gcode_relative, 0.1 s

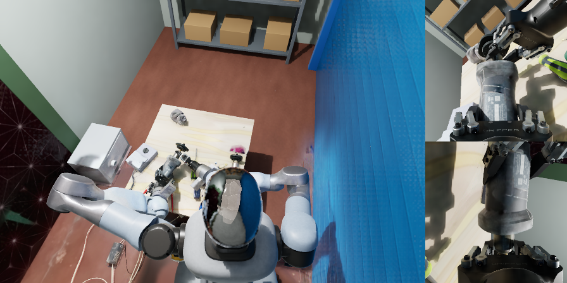R 514 257 114, 67 70 -26, 0 34 94, 35. L 428 310 95, 88 5 -48, -31 -69 -65, 63. Camera -171 25 1275, 55 4 -83, 3 -100 -2

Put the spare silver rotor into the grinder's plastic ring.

T1 G91 G1 X-0.7 Y0.0 Z-0.9 A1.1 B1.4 C-0.9 S0.0
T2 G91 G1 X0.0 Y0.0 Z0.0 A0.0 B0.0 C0.0 S22.5
